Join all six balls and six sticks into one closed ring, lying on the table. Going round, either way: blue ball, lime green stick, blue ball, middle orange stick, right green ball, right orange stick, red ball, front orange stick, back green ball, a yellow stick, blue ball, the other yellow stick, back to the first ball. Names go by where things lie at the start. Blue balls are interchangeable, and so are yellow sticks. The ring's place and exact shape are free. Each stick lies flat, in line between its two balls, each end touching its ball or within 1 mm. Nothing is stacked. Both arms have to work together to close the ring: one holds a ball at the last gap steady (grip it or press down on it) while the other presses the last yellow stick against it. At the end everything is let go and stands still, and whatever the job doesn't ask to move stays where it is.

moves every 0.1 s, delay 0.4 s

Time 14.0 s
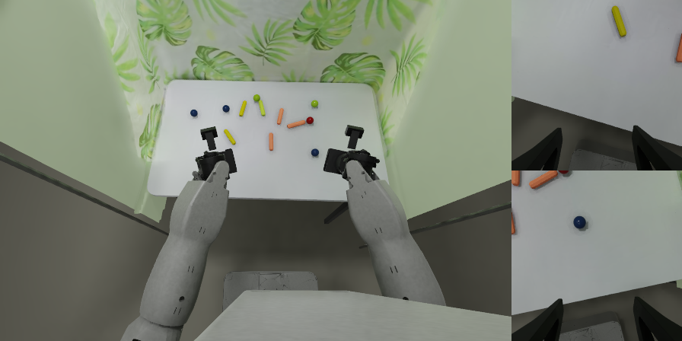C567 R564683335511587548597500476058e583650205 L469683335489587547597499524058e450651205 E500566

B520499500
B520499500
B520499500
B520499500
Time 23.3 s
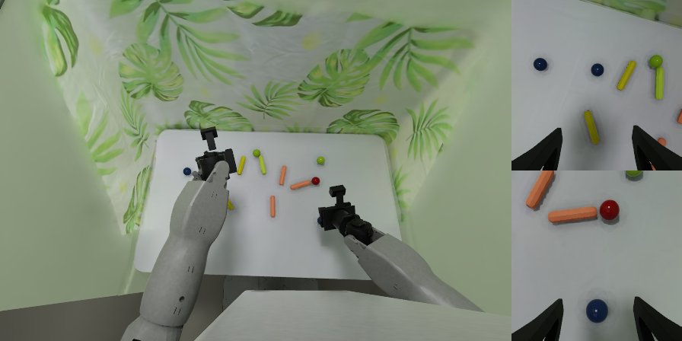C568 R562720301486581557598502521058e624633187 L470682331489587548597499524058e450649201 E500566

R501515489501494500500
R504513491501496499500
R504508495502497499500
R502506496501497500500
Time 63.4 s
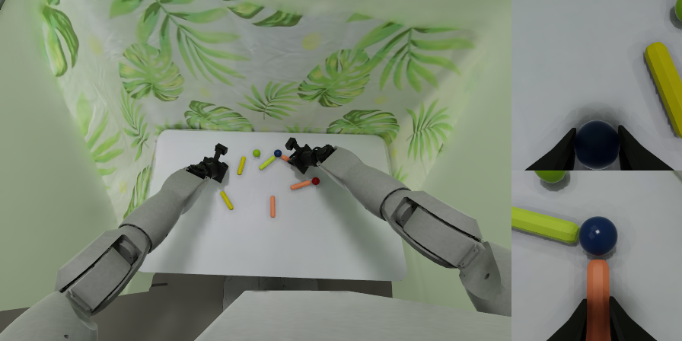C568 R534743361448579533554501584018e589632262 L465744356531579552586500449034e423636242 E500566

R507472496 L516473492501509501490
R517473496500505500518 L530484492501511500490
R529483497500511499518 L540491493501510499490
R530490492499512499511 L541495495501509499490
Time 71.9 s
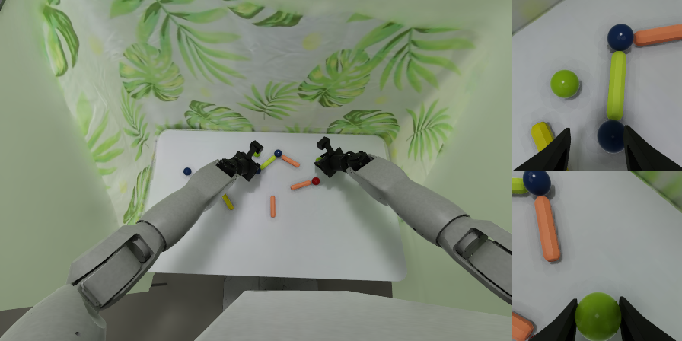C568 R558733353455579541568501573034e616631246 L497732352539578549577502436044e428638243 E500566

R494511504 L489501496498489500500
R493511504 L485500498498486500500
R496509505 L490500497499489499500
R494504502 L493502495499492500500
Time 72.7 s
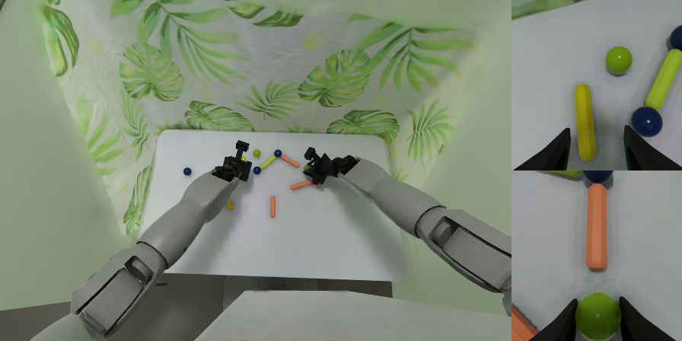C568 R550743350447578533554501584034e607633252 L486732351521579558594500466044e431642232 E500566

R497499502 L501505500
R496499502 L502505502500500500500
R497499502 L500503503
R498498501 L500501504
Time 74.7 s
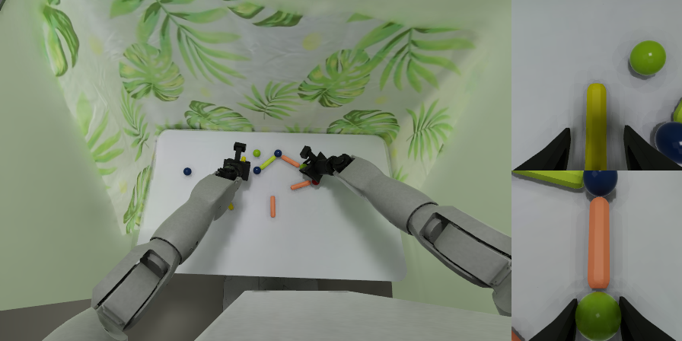C568 R547743352447578533553500585034e603633254 L484740356515579559597499476044e439643236 E500566

R498498501 L501502503
R497498502 L501503502
R498498501 L500502501500500500467
R498498501 L501500500500501500467
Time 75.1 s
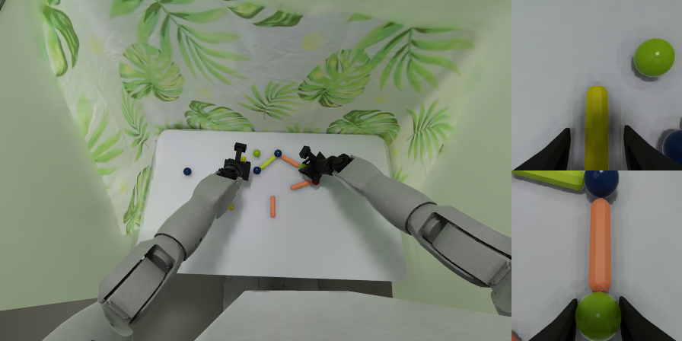C568 R547744353447578533553500585034e603633254 L484743356515579559597500476044e441643238 E500566

R499498500 L500499500500500500480
L499499500500500500493
L499499500500500500493
L499499500500500500493
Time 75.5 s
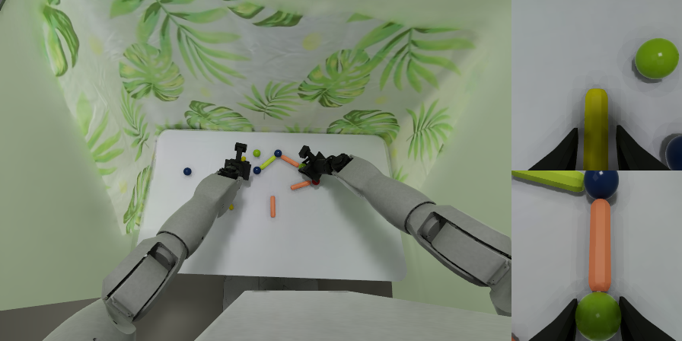C568 R546744353447578533553500585034e602633254 L485744357515579559597499476018e443643239 E500566

L498499500
hold
hold
hold
R500499501
hold
R498499500
R498498501
R499498501
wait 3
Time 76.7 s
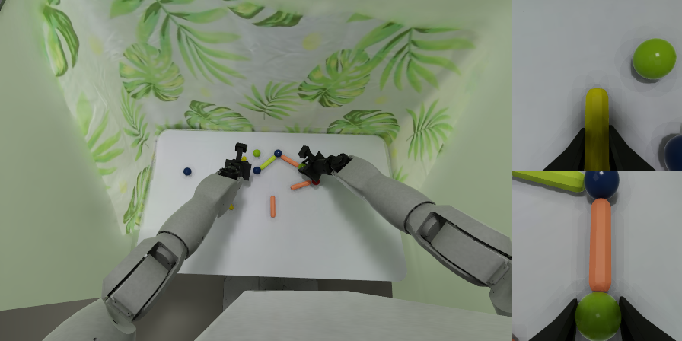C568 R546744353447578533553501584034e602633254 L485744357515579559597499476018e443643239 E500566

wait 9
R500499499500499500522 L498485497
R500499500500499500522 L495472493
R504485498500500500517 L499467486
R506472495 L501473478
R516468502 L511486468
R528473512 L517496464
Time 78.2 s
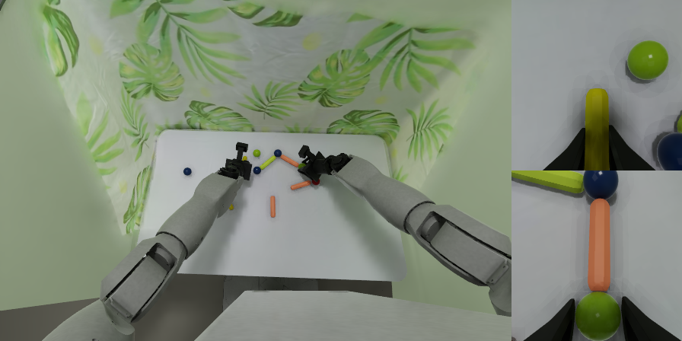C568 R546743353447578533554500584052e604633254 L487739357517579559597499475018e440643237 E500566

R530481515 L516501467
R528485519 L515501470
R529490521 L515499474
R529493520 L515499475
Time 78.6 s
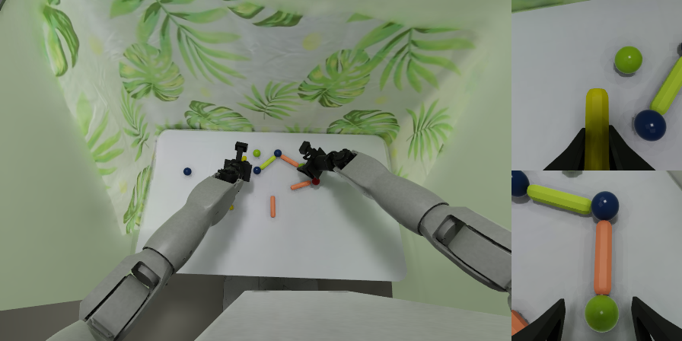C568 R549734354447578532553501585054e610630253 L488732348515579560597500475018e434644228 E500566

R522496514 L510498483
R507499506 L507507486
R498502500 L505513489
R493504498 L505514491
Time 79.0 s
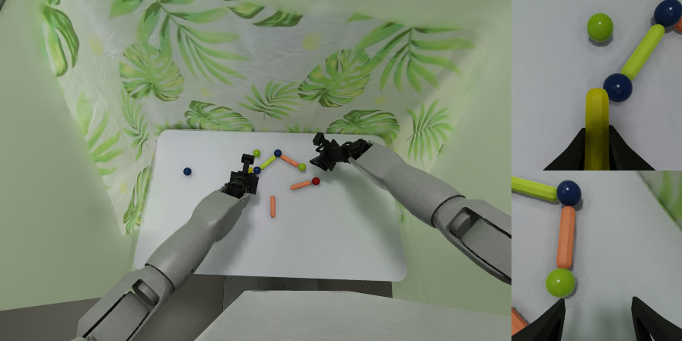C568 R560730361447578533553500585054e614627256 L493733338515579559597499475018e434645221 E500566

R493504498 L507512492
R496503498 L506508494
R499502499 L504504500
R500502499 L503502505
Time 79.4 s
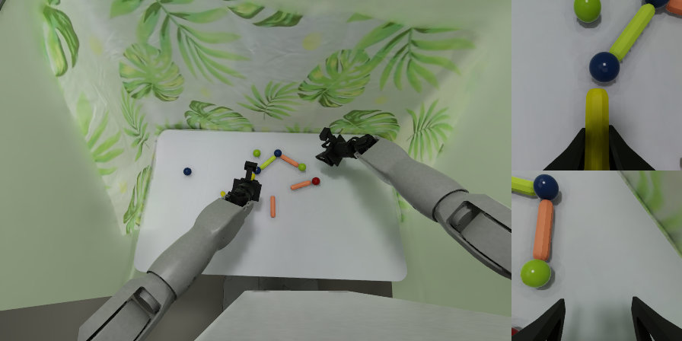C568 R562730364447578534554500584054e613627258 L495737333515579559597500475018e435646218 E500566

R500502499 L503502507
L504499509
L504499509
L504500507
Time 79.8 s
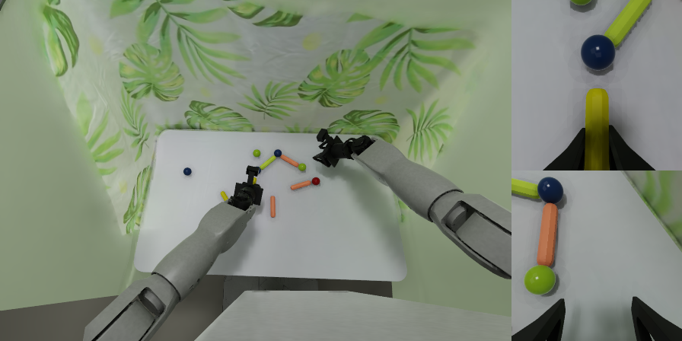C568 R561732363447578533554500584054e611627258 L496741331515580558597499476018e437646218 E500566

L503500505
L504499504
L503498503
L503497502
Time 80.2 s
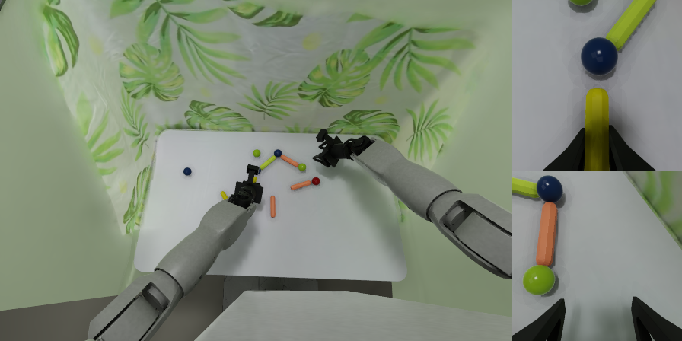C568 R561732363447578533554500584054e611627258 L496743334515580559597500476018e439646220 E500566

L503496502
L503496502
L502497502
L501497501
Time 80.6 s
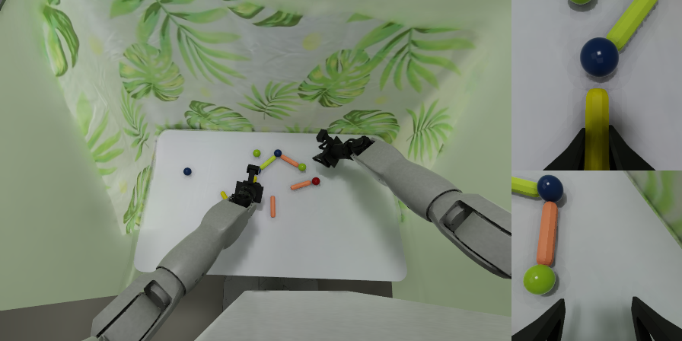C568 R561732363447578533554500584054e611627258 L496743334515580559597499476018e440646221 E500566

L500498501
L500498500
hold
L499500503501499500490
L498501505
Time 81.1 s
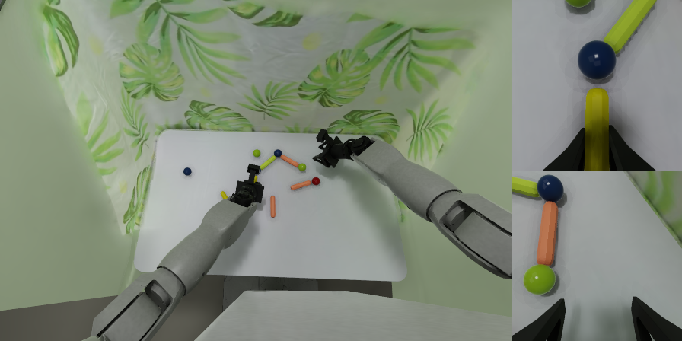C568 R561732363447578533554500584054e611627258 L497743334515579559597499476018e440646221 E500566

L499501505500498500504
L501501503
L504501501500500500490
L502501501
L500500501500501500504
hold
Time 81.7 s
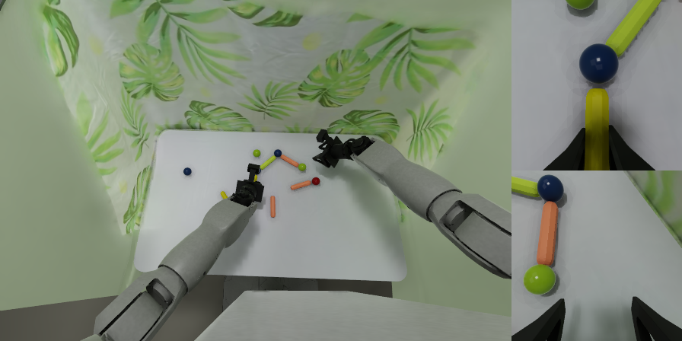C568 R561732363447578533553500584054e611627258 L497744336515579560597500477018e441646222 E500566

L500499500500500500490
L498499500
L498499500500500500504
hold
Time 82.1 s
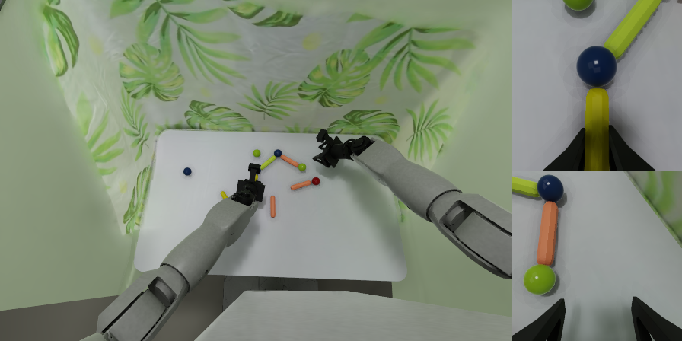C568 R561732363447578533553500584054e611627258 L498744336515579560597500476018e442647222 E500566

L499499500500500500490
L500499500500500500524
L500499500500500500524
L499499500500500500518
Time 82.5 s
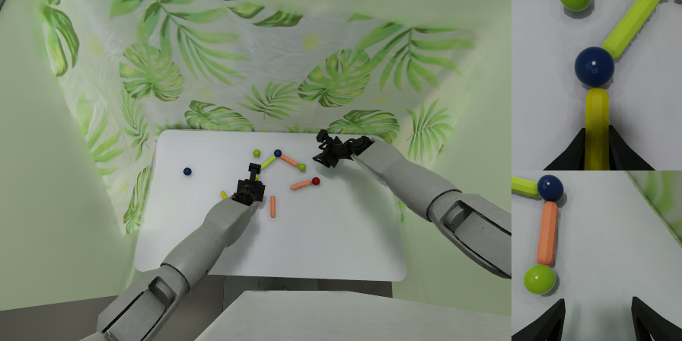C568 R561732363447578533553500584054e611627258 L498744336515579560597500476018e442647223 E500566

hold
hold
hold
hold
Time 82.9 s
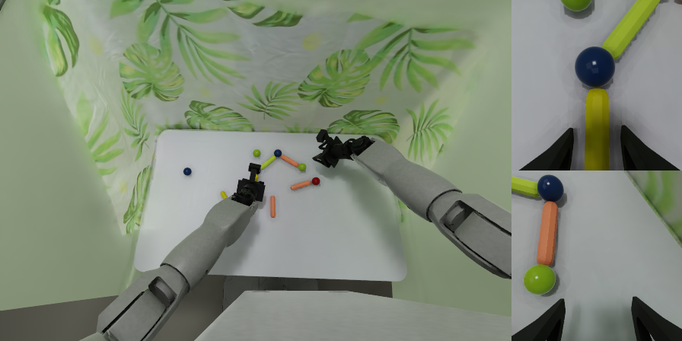C568 R561732363447578533553500584054e611627258 L498744336515579560597500476041e442647222 E500566

L498485497
L495471494
L501467495500507500500
L506476495499515501500
L514487496499518502500
L517490503501517502500
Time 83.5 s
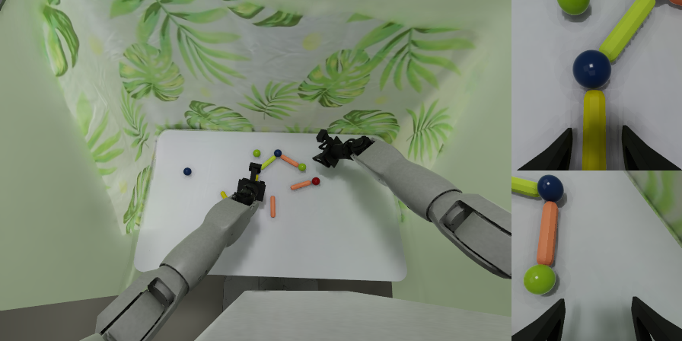C568 R561732363447578533553500584054e611627258 L499738336516578560597499475041e439646222 E500566

L523493505501517501500
L527495503500518500500
L527496503500518500500
L527495505501518500500
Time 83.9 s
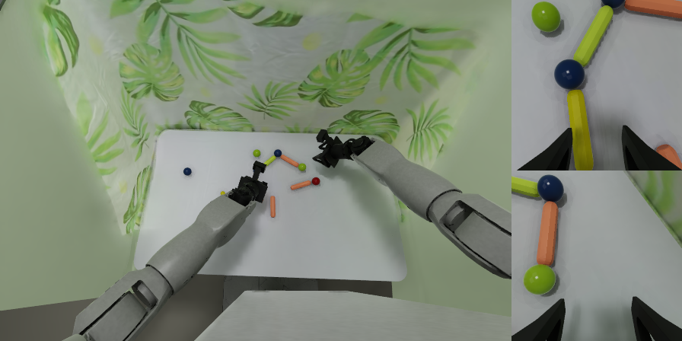C568 R561732363447578533553500584054e611627258 L503733333528579554589500455041e432644224 E500566

L525495506501517501500
L525495506501517501500
L527495505501517501500
L529495505501517500500
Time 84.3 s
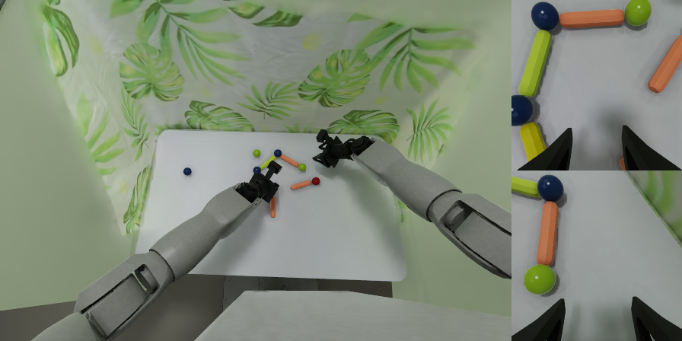C568 R561732363447578533553500584054e611627258 L517733332542579544574498432041e431642233 E500566

L531494504501518499500
L528494505501516500500
L518494506501510500500
L516494505501508500500
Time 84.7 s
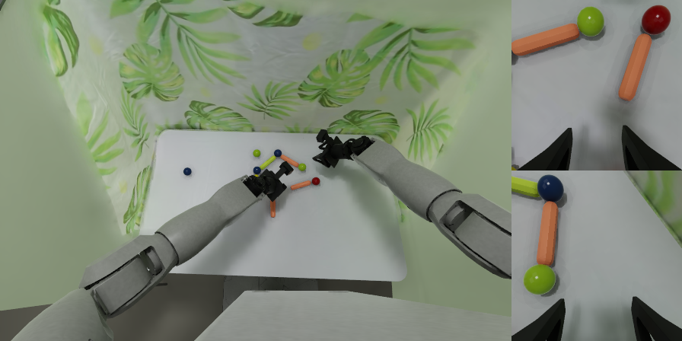C568 R561732363447578533553500584054e611627258 L526733331551580532555499416041e433639243 E500566

L515497501500508500500
L514499499500508500500
L514497501501507500500
L511496502501506500500
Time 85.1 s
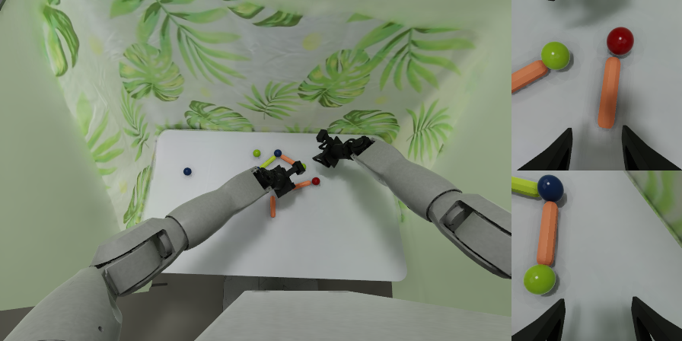C568 R561732363447578533553500584054e611627258 L535732332556579524539500408041e437637251 E500566

L507496503
L505499502
L505503501
L505504500
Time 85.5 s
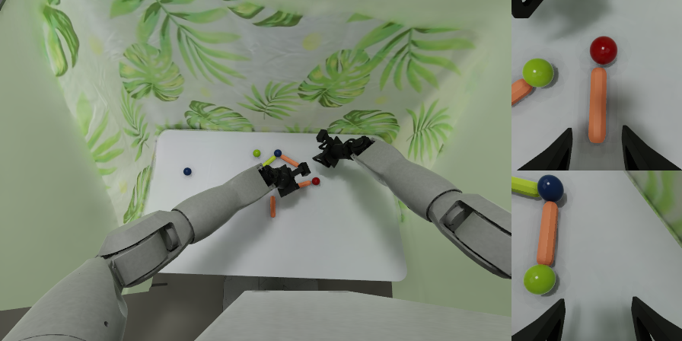C568 R561732363447578533553500584054e611627258 L539733331558580518530500405041e440636254 E500566

L506502500
L505500500
L503499500
L502499500
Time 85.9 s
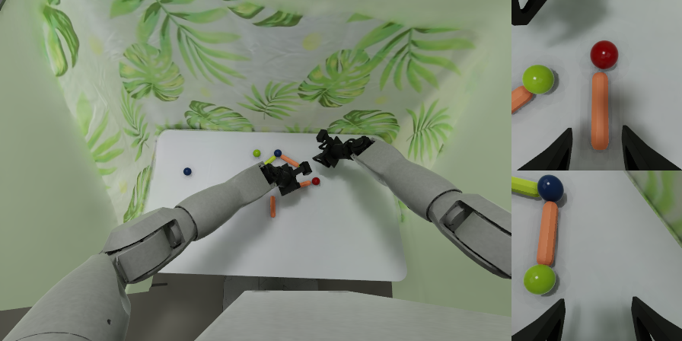C568 R561732363447578533553500584054e611627258 L540734332558580518529500404041e442636255 E500566

L502499500
L502498500
L503497499
L503497499
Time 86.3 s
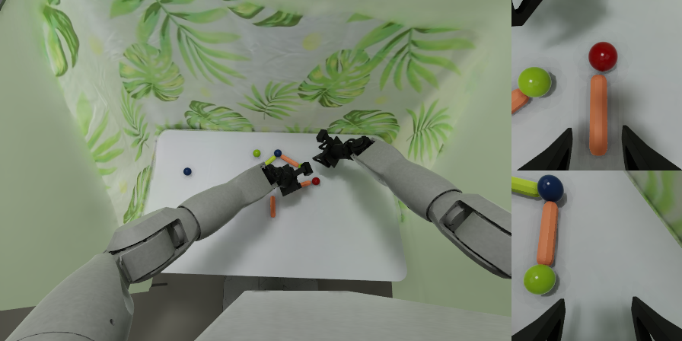C568 R561732363447578533553500584054e611627258 L540734332558579518529500404041e443636255 E500566

L502498500
L502498500
L502498500
hold
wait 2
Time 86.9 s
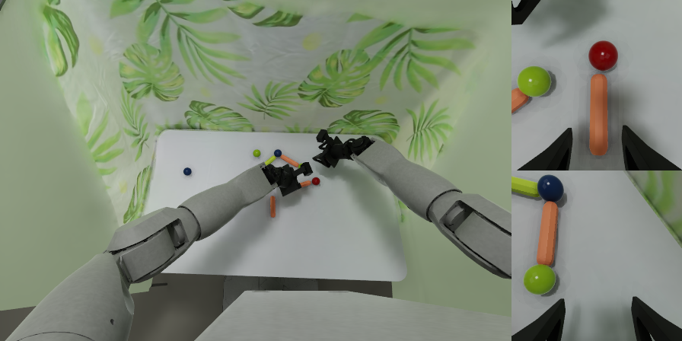C568 R561732363447578533553500584054e611627258 L541734332558579517529500404041e443636256 E500566

hold
L504506502
L508512503
L512513502
L513508501
L509507501
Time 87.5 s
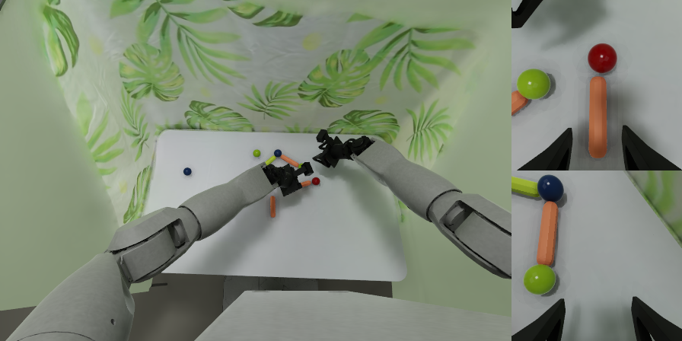C568 R561732363447578533553500584054e611627258 L541735332558579518529500404041e444636256 E500566

L504507502
L502506501
L502506500
L503504500
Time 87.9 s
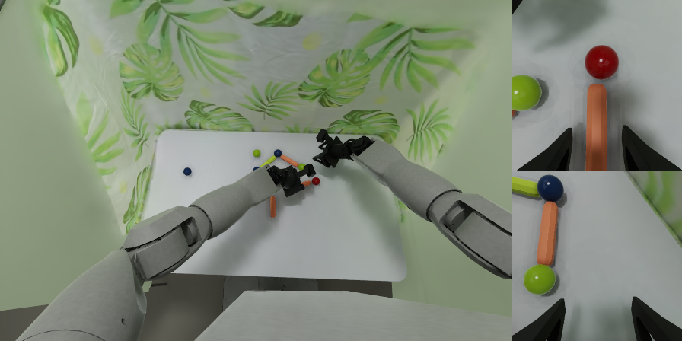C568 R561732363447578533553500584054e611627258 L545740333558579518529500404041e451637257 E500566

L503504500
L504503501
L503501501500500500470
L502499500500500500470
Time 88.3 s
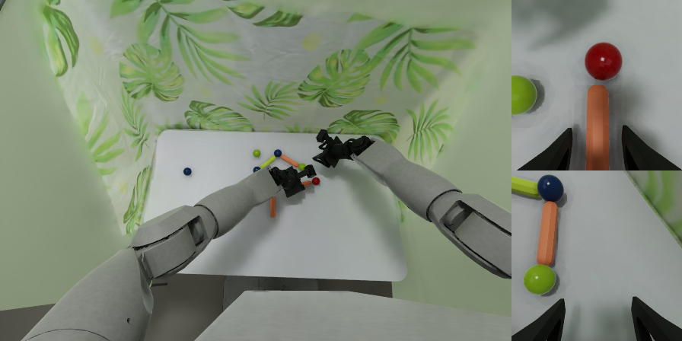C568 R561732363447578533553500584054e611627258 L545743333558580518529500404041e454637257 E500566

L501499500500500500483
L500499501500500500493
L500499501500500500493
L500499500500500500493
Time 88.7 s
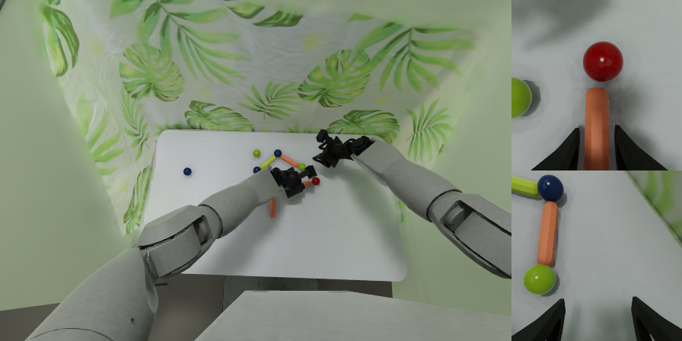C568 R561732363447578533553500584054e611627258 L546744333558580518529500404018e457637257 E500566

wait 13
L496485499
L492472498500499500490
L491474501500491499490
L487489504500483500504
L494498495499481500500
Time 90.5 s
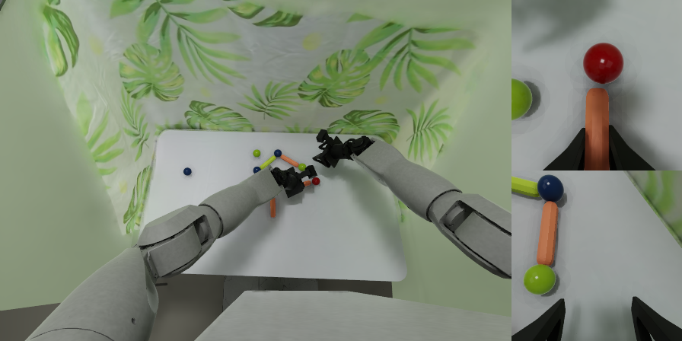C568 R561732363447578533553500584055e611627258 L547743333558580517528500404018e455637257 E500566

L505497487498482499490
L508494489498481498490
L506492494499481498504
L504492495499482499500
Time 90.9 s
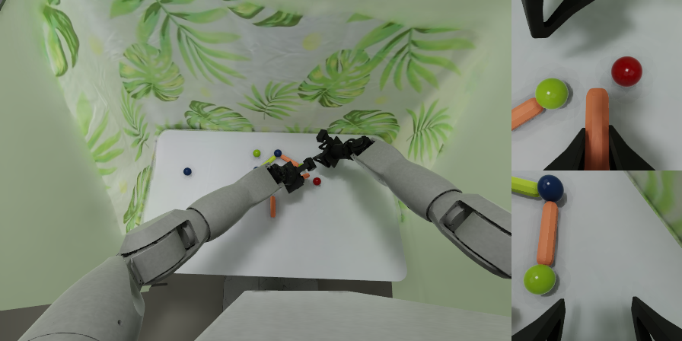C568 R561732363447578533553500584055e611627258 L543735337553579529546502411018e449639252 E500566

L503493495499482499500
L504495495499481499490
L505498494498481499490
L505502494498481498504
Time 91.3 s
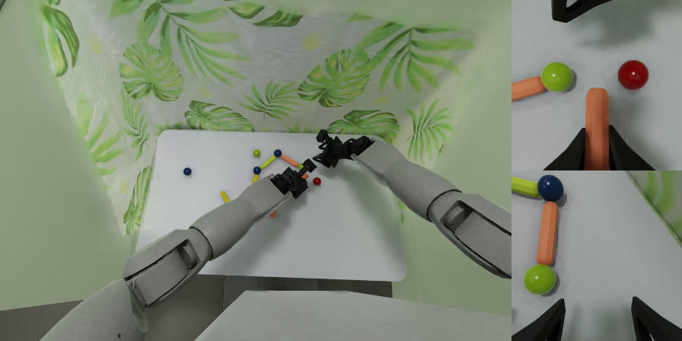C568 R561732363447578533553500584055e611627258 L543734335544579542568501426018e452643242 E500566

L505505495499481498500
L504506495499481499500
L504507494498481499490
L506510494499484498490
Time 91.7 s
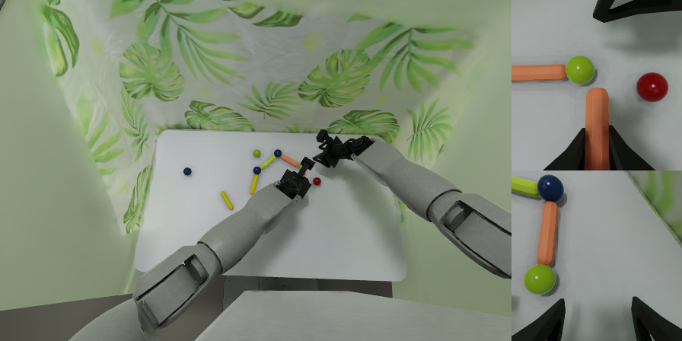C568 R561732363447578533553500584055e611627258 L542733336531579552585501448018e459646234 E500566

L506512496499488498504
L503512497499492499500
L501508502500496500490
L502505505
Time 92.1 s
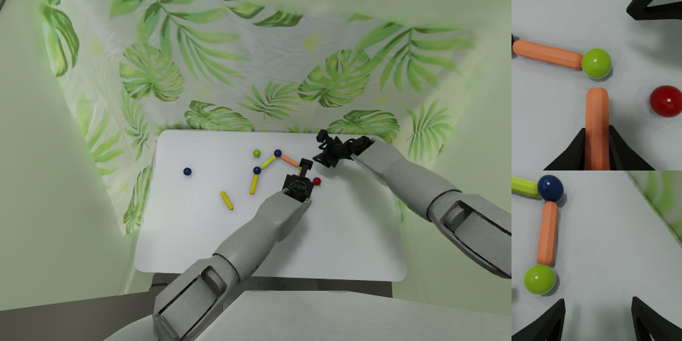C568 R561732363447578533553500584055e611627258 L543736336517579559596501471018e469647228 E500566

L502503507500500500504
L503498509e499496513
L503498508501500499490e498496512
L499501508
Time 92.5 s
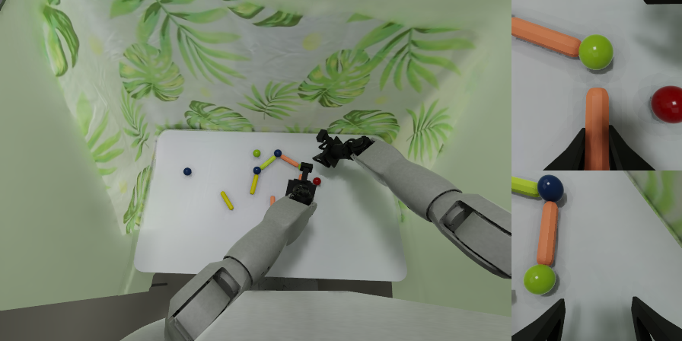C568 R561732363447578533553500584055e611627258 L543741334513580559597500478018e475647228 E500566

L495502507500499501504
L497501504
L500498503500500500490
L501497503
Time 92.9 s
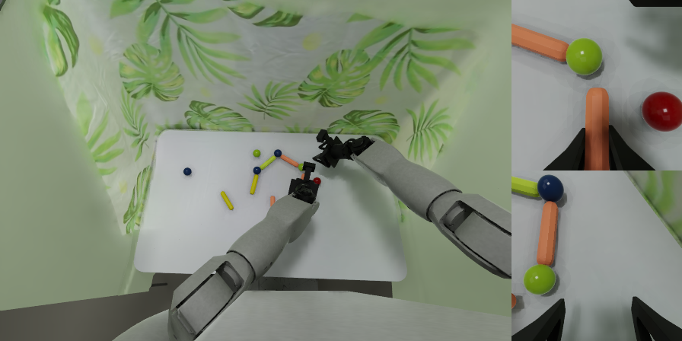C568 R561732363447578533553500584055e611627258 L545742336514579559597499477018e476646231 E500566

L501497503500500499504
L500497502
L500498502500500500490
hold
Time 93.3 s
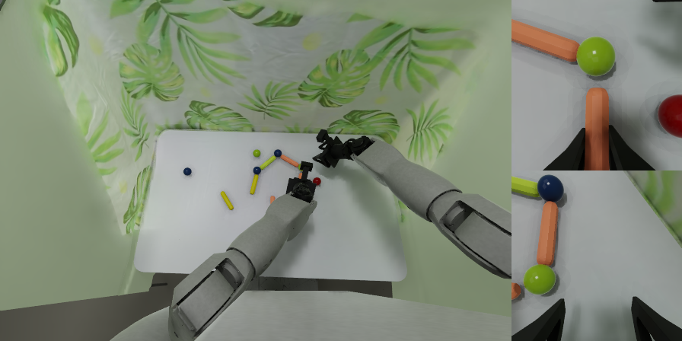C568 R561732363447578533553500584055e611627258 L544743337513580559597501477018e476646232 E500566

L500498501500500500504
L500498500
L500499499500500500490
hold
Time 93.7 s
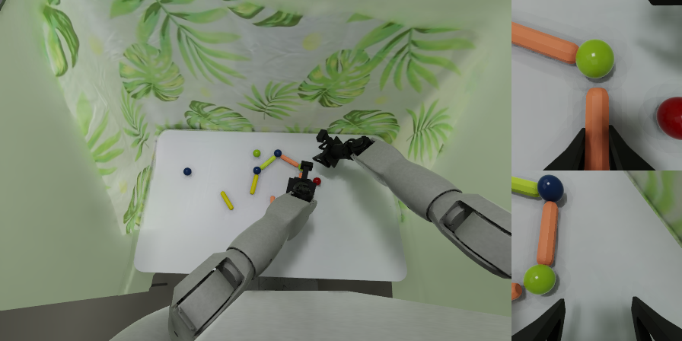C568 R561732363447578533553500584055e611627258 L544743337514580559597500477018e476646232 E500566

L499501501500499500504
L500502504
L501502504500499499490
L502499504
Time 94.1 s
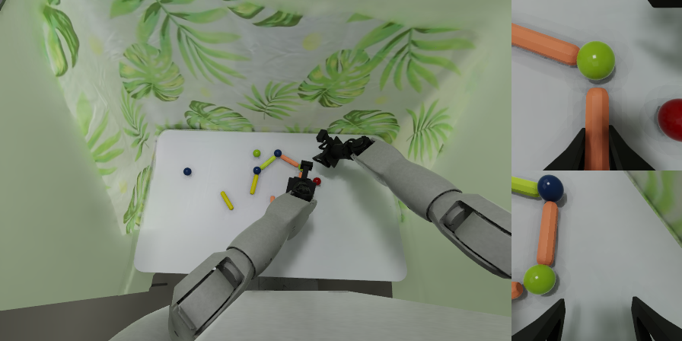C568 R561732363447578533553500584055e611627258 L544743337514579559597500477018e476646233 E500566

L502498503500500500504
L501499502
L501499501500501500490e496498505
L501498501e495498505
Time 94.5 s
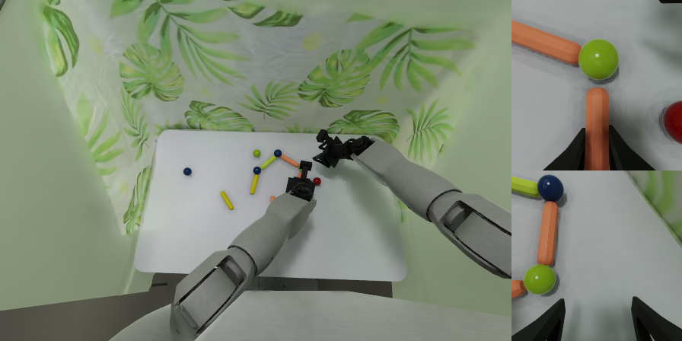C568 R561732363447578533553500584055e611627258 L544744338513579559598500478018e477645234 E500566

L499498502501500500504
L495499503
L497500500500500500490
hold
